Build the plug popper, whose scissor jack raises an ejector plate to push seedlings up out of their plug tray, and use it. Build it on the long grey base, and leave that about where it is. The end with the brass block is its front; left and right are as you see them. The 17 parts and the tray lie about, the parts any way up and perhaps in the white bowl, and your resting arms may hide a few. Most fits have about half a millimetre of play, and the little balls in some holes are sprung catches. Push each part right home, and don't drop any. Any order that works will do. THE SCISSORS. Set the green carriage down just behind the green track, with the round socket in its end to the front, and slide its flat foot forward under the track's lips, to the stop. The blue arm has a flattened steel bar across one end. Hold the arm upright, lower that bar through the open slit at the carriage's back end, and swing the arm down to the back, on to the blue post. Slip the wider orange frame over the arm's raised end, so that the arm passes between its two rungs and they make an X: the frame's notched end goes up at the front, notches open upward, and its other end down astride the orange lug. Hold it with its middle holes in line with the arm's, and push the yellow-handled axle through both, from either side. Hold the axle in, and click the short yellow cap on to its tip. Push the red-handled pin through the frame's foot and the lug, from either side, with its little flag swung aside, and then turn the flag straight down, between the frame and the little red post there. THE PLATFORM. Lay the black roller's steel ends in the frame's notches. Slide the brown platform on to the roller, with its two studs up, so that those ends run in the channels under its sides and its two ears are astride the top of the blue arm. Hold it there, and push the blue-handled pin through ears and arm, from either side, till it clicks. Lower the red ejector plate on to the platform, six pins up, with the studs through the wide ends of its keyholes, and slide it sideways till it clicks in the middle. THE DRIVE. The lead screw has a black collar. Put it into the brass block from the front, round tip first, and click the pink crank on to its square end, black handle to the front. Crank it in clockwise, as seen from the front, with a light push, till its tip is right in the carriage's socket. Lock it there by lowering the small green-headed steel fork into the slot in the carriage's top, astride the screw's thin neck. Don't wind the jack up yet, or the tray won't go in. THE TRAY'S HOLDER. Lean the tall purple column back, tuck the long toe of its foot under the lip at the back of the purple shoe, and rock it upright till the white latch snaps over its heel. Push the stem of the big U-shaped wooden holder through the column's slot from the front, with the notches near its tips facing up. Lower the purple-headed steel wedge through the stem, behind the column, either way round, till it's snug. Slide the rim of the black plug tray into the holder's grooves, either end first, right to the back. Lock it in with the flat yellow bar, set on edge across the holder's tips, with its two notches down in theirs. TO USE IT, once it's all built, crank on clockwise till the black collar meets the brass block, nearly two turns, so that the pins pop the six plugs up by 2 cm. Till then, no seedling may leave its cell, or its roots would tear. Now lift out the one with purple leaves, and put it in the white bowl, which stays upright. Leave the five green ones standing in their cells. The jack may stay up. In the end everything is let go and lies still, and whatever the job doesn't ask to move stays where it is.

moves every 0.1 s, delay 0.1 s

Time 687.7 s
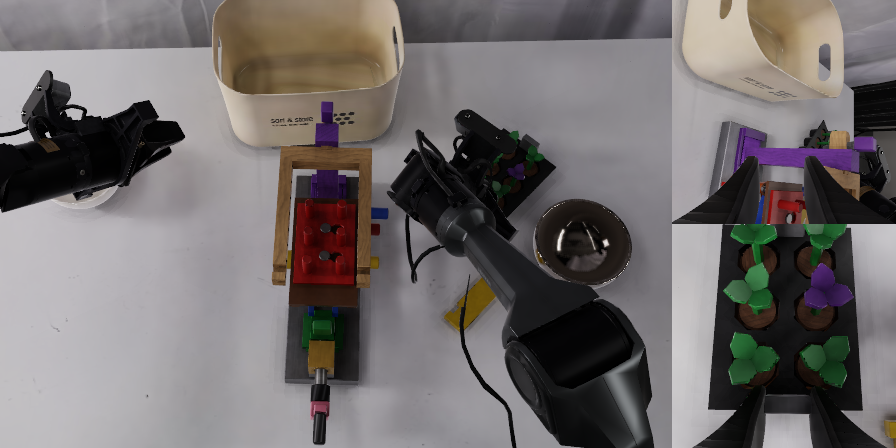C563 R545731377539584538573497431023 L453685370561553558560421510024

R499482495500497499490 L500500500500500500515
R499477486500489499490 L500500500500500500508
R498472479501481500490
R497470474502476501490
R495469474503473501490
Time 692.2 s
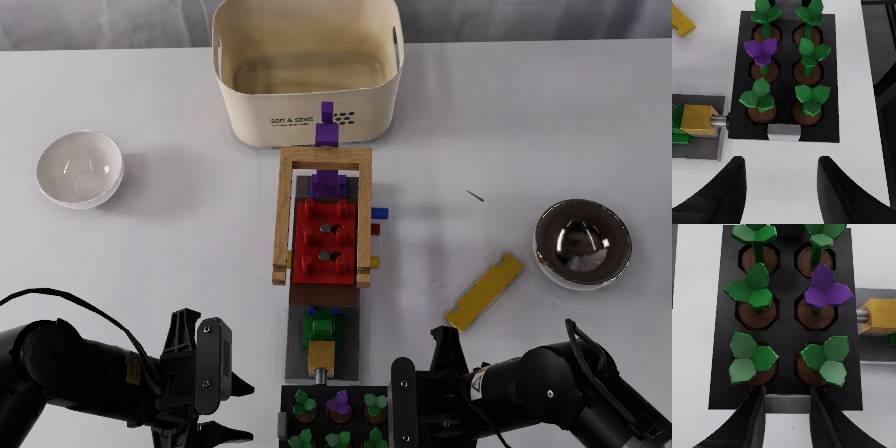C563 R514704296448586503501497600023 L477693296563578502503501400038

R493492499500499504490 L500501498
R493492499500499504490
R493492497500499503490
R493493497499499503490
R493493497499499503490
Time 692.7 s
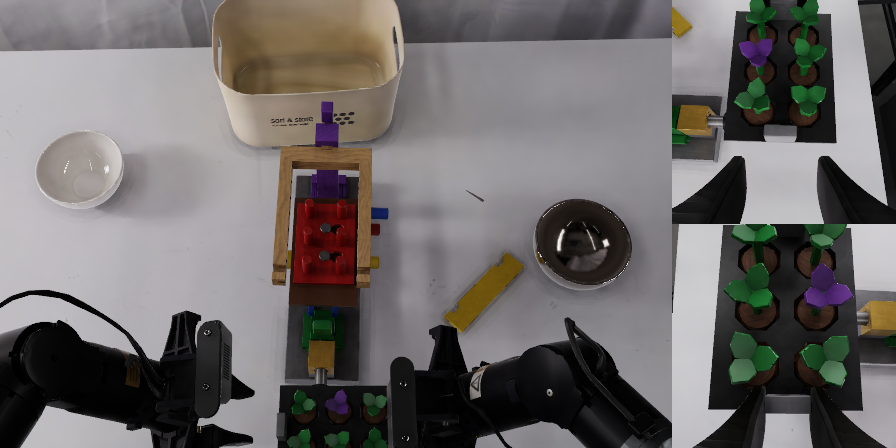C563 R514704296448585503500497600023 L477693296563578502502500400038

R494493498499499503490
R493493498499499503490
R493493498499499503490
R493492498500499503490
R493492498500499503490
R493492498500499503490
R493492498499499503490
R494492498499499503490
R494493499500500503490
R494494498
R495494499
R495494499
R495495499
R495495498
R495494499
R495494499
R495494499
R495495499
R495495499
R496495499
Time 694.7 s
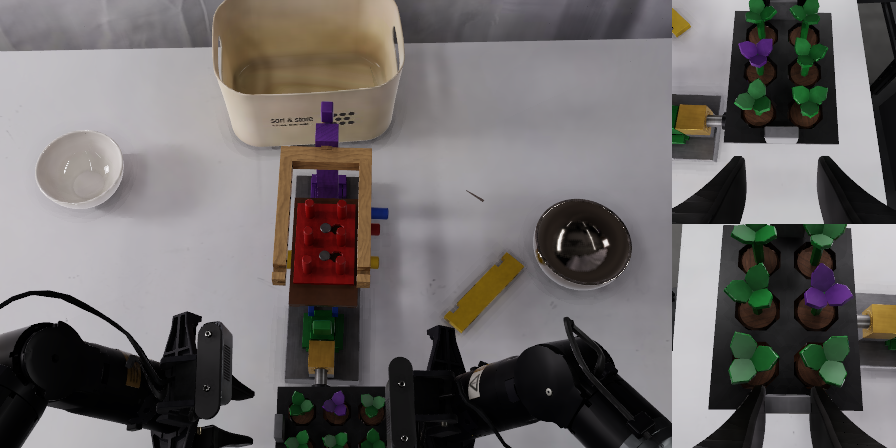C563 R513704296448585502499497600023 L477693296563578501502500400038

R497495500
R497495500
R497495499
R497495499
R497495499 L506509500
R497495499 L511516499
R497495499 L514520500500501499500
R497496500 L513518503
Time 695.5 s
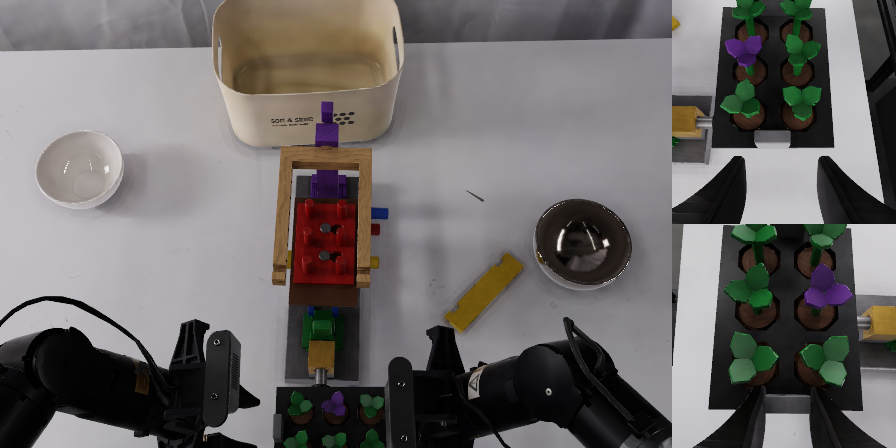C563 R513703296447585502500498600023 L479696294562579500500500400038

R498496500 L510511504
R499497500 L509508503
L509507503
L509507503
L508507503
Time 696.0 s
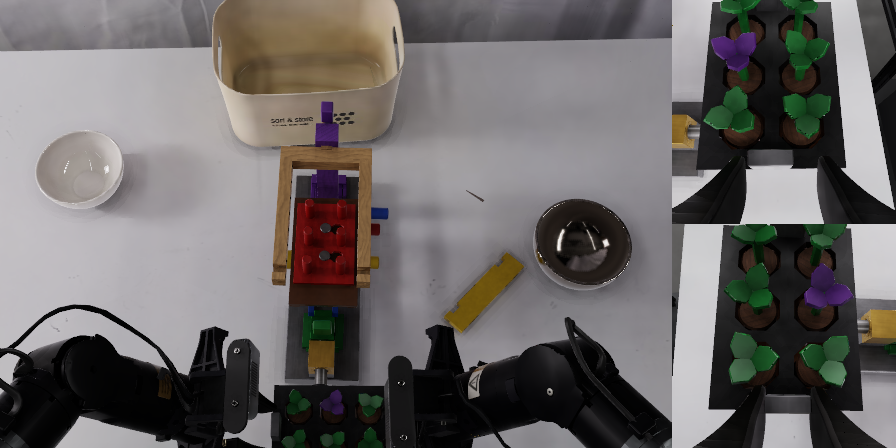C563 R513703296446584502500498600023 L482701295562578499499500400038

L508507503
L508507502
L507505502
L505503502
L503501503
